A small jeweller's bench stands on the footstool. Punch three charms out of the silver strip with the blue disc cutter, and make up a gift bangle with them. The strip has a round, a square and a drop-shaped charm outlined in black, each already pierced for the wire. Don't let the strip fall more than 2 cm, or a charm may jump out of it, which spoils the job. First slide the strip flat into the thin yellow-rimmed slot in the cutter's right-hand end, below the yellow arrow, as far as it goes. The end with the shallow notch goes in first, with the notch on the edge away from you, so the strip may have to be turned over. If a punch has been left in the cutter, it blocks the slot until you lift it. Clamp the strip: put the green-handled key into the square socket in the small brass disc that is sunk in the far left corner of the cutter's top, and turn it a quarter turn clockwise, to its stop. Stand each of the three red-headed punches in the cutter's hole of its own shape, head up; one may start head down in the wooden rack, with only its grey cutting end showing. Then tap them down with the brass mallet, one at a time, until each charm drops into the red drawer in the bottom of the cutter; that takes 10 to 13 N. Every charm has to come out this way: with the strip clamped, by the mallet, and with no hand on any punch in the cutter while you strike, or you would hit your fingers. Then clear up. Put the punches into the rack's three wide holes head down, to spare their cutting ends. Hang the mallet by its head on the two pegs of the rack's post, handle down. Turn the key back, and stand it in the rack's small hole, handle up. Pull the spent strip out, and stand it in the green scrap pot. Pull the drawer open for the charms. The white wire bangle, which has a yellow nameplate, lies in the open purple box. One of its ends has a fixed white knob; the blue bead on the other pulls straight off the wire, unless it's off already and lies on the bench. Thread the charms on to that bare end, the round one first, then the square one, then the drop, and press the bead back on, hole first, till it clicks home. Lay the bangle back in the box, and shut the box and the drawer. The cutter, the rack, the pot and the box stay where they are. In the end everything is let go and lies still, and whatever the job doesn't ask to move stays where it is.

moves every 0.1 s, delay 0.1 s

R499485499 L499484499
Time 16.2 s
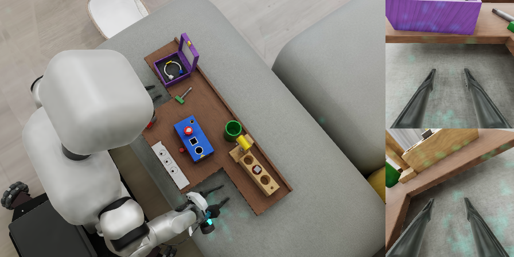C572 R531780283582527550538540417041e465742246 L475785372578533553557497418041e414742333

R497470498 L498467498
R493461498499496499500 L495458499
R490456500498492498500 L495454498
R484472504494483496500 L495464498
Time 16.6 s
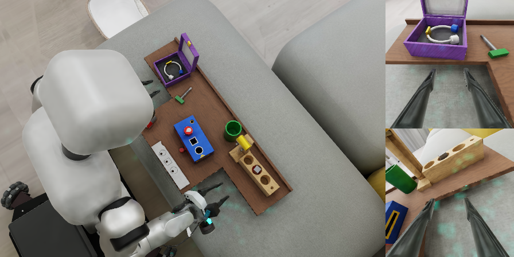C572 R529766284580527554542539418041e461740241 L475770371578533552556497417041e407740331

R479489508491474495500 L496475499
R478497511491472495500 L498488500
R478500511491472495500 L499497500
R478501511491471495500
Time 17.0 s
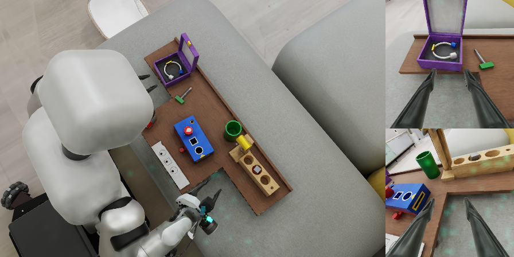C572 R520761287558530576572526435041e463736231 L474761371579533552556497417041e403738330

R478501510491472494500
R478501510491472494500
R478501511491471495500
R479500511491472494500
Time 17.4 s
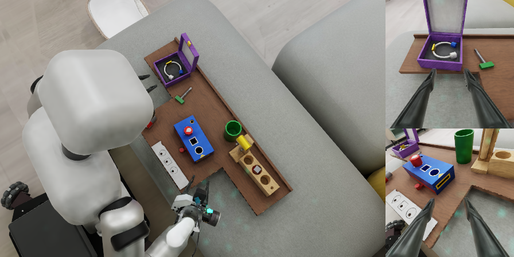C572 R510762292524538589594513470041e470732226 L474761371578533553556497417041e403738330

R479500511491472494500
R478500510491471494500e533490498
R479500510492471494500e535490501
R479500510491472494500
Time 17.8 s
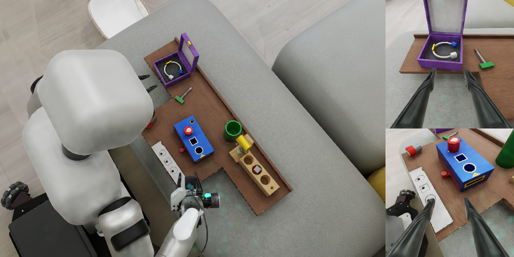C572 R500763296488550586599503512041e481730225 L474761371578533553556497418041e403738330

R479500510491472494500
R480502510493474495500
R482505511494476496500e530494518
R489509508496487497500
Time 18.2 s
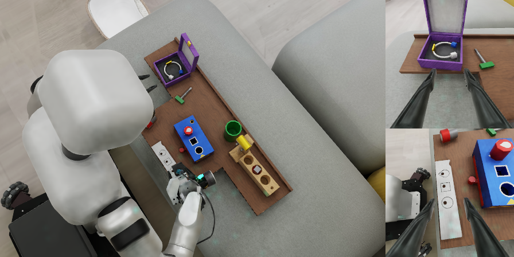C572 R491764300461562568587500550041e491729230 L474761371578533553556497418041e403738330

R498510506499497498500
R497506503
Re505497501
Re505496500
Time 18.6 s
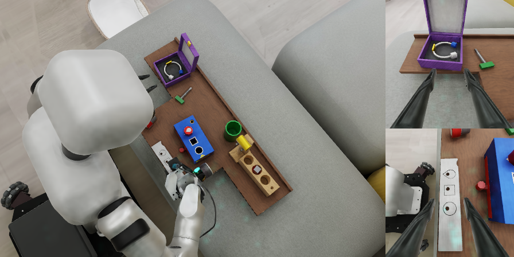C572 R489767302457564564583500556041e495729234 L474761371578533553556497418041e403738330

hold
hold
hold
R499508501
R498516503
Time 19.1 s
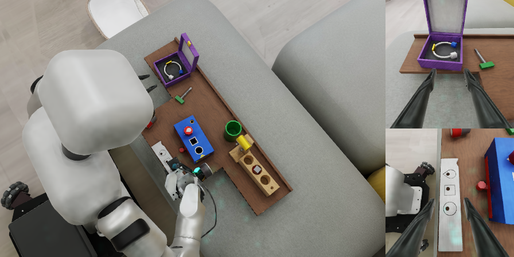C572 R489768302457564564583499556041e496729234 L474761371578533553556497418041e403738330

R496518503
R496516503e506500509
R497511502e510497507
R500506501
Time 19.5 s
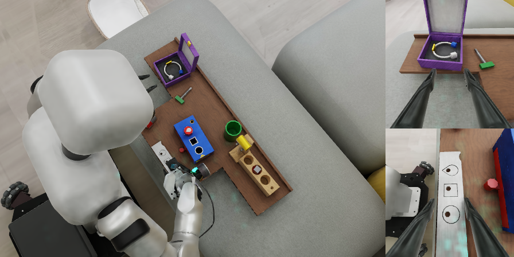C572 R487774303457564564583500556041e496731237 L474761371578533553556497418041e403738330

R500503501
hold
R500501500500499500460
R500501500500499500460
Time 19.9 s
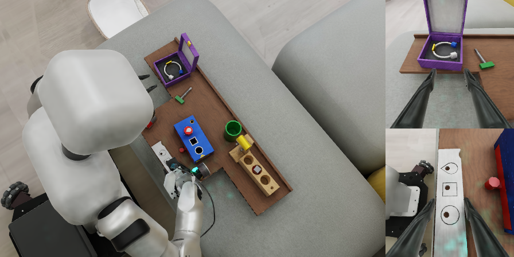C572 R488775304457564563583500556038e497730238 L474761371578533553556497418041e403738330

R500501500500500500465
R500501500500500500465
R500501500500500500465
hold
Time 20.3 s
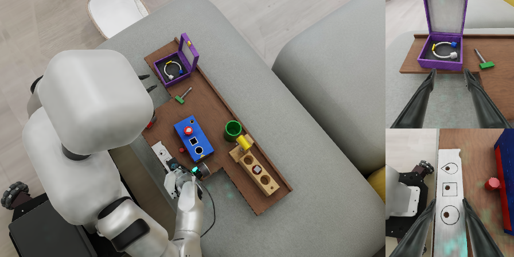C572 R488775304457564564582500557035e497730238 L474761371578533553556497418041e403738330

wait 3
R500498499 L508498488500507500500
R500496499 L515496476500515500500
R500493500 L522493464501522500500
R501491501e511490500 L526492457501526500500
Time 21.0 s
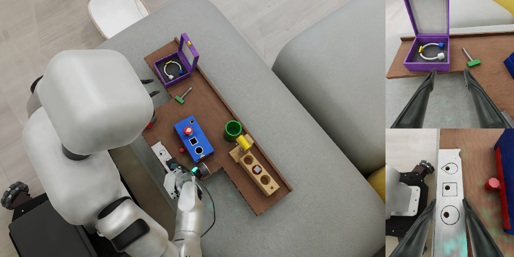C572 R487774304457564563582500557035e497729237 L478760364585533540543498410041e403738332

R502480500e516484496 L527491454501527500500
R503470499 L527491455501527500500
R520474491500500499490 L526491455501527500500
R538480483501502499490 L526491455501527500500
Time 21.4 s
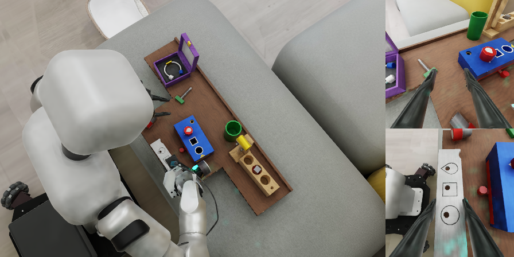C572 R489766303456564563582501557035e502724235 L489757344594534504504499400041e407740336

R548490479500504499490 L523495464501522500500
R551497477500504500490 L520498473500516499500
R552500477500504499490e519472505 L513503485500508499500
R552501476499504498490 L508507494
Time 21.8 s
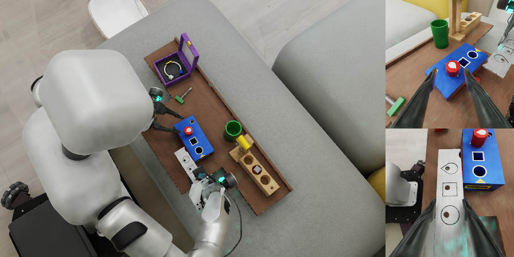C572 R508762294459563566585501553035e506715233 L498755331591534477476500403041e416742339

R544509481500503498490 L504505497
R533519487 L502501498
R513519498
R500514507
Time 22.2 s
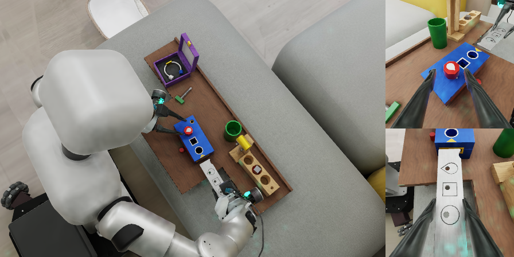C572 R524768287462564567587499550035e512711240 L499757330591534477475500403041e417742339

R496507507
R497502503
R498500502e505493505
R499499502e505492506
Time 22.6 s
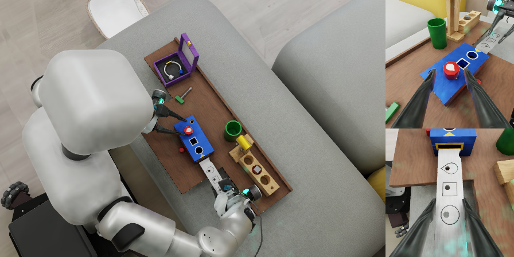C572 R524771289462564567587499549035e512713243 L499757330591534477475500403041e417742338

R500498502
R499499502
hold
hold
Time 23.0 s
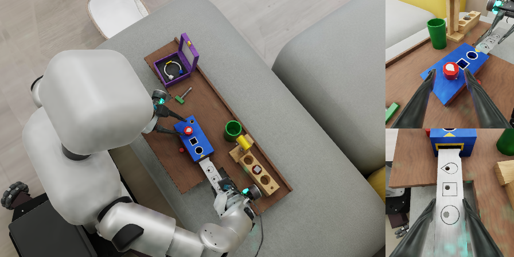C572 R524770289462564567587499550035e513712244 L499757329591534477475500403041e418742338

hold
L504505499499501500500
L508511498
L509512498
L508511498500501500500
L506507499
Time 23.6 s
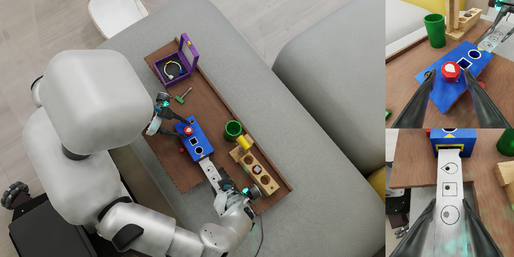C572 R523770289462564567587499550035e513712244 L502761329591533475474499403041e421742338

L504504499
L501502499
hold
L500500501500500500495
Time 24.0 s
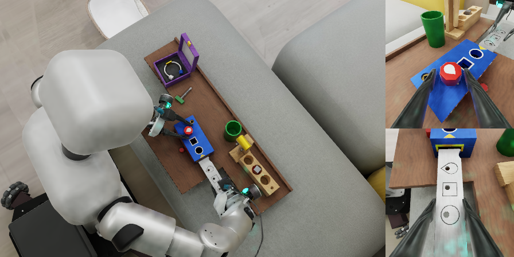C572 R523770289462564567587499550035e513712244 L504763328591533475473499404041e423743338

L500500501500500500495
L500500501500500500492
L500500500500500500492
L500500500500500500492
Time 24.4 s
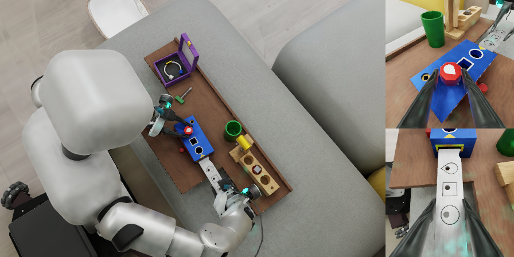C572 R523770289462564567587499550035e513712244 L504763328591533474473499404033e423743338

L500500501500500500492
L500500500500500500492
L500500500500500500492
L500500500500500500495
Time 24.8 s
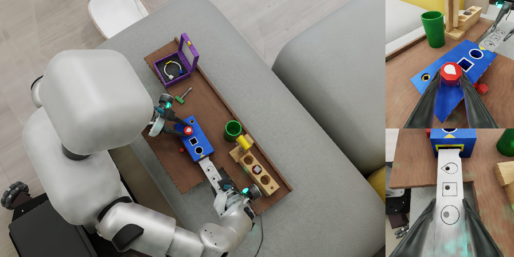C572 R523770289462564567587499550035e513712244 L504763328591533474473499404026e423743338

L500500500500500500495
L500500500500500500506
hold
hold
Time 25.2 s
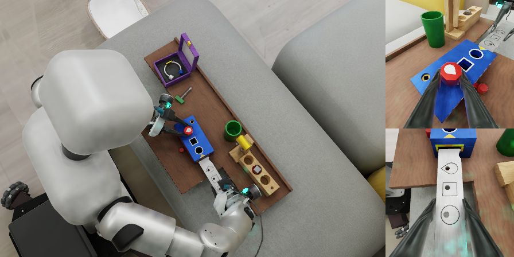C572 R523770289462564567587499550035e513712244 L504763328591533474473499404026e423743338

hold
L500496500
L500492500
L500491500
L499493500
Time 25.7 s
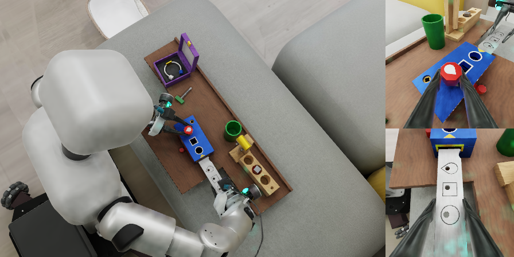C572 R523770289462564567587499550035e513712244 L504761328591533474473499404026e423742338

L499496500
hold
hold
hold
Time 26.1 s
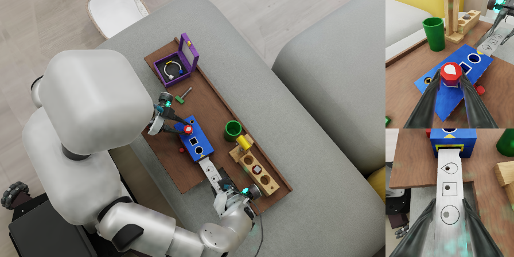C572 R523770289462564567587499550035e513712244 L504760328591533474473499404026e422742338

R499500500500501500490
R499501501
hold
R500500501
R499500502
